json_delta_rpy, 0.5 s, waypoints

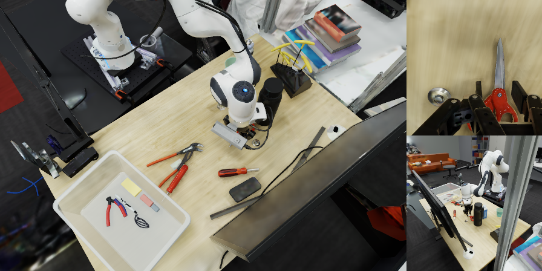R 657 69 24, -1 10 -99, -100 -7 0, 42. Camera 900 -415 1029, -31 34 -89, 75 67 0

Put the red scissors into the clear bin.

{"arm": {"position": {"x": -6.8, "y": -0.5, "z": -7.4}, "rotation": {"roll": -0.1, "pitch": -0.2, "yaw": -0.4}}}
